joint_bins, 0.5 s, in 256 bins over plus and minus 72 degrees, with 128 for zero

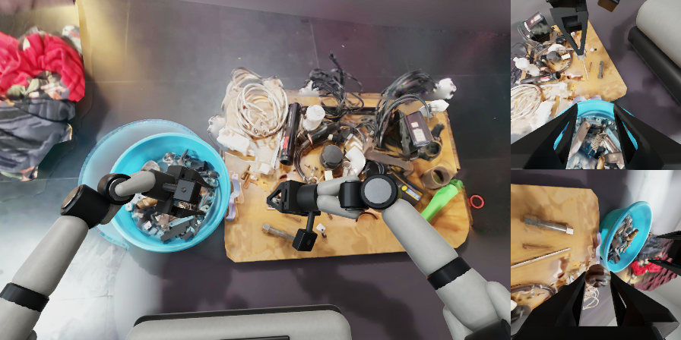R joints -26 45 -37 -94 -71 -53 -20, 438 -90 152, 14 60 -79, 1 79 61, 37. L joints -21 42 -31 -92 2 -13 -73, 440 75 177, -14 -76 -64, -95 29 -15, 56. Camera 262 -2 891, 33 -5 -94, -4 -100 4

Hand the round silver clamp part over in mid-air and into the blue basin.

140 120 131 123 126 131 151 0 146 135 132 114 162 136 144 162
